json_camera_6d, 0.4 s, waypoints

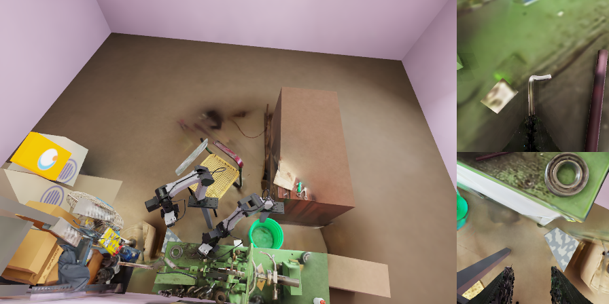R -323 408 1265, 17 83 53, -93 31 -19, 29. L -144 634 1319, -46 83 32, -76 -55 35, 3. Camera 1470, 0 -52 -85
{"right": {"position": [-0.323, 0.408, 1.265], "rotation": [0.323, 0.464, -0.825, -0.932, 0.308, -0.191], "gripper": 0.029}, "left": {"position": [-0.144, 0.634, 1.319], "rotation": [-0.462, 0.083, -0.883, -0.760, -0.551, 0.346], "gripper": 0.003}}

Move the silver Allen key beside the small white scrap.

{"right": {"position": [-0.323, 0.408, 1.265], "rotation": [0.323, 0.465, -0.825, -0.932, 0.309, -0.191], "gripper": 0.029}, "left": {"position": [-0.143, 0.617, 1.295], "rotation": [-0.431, 0.049, -0.901, -0.762, -0.555, 0.334], "gripper": 0.000}}
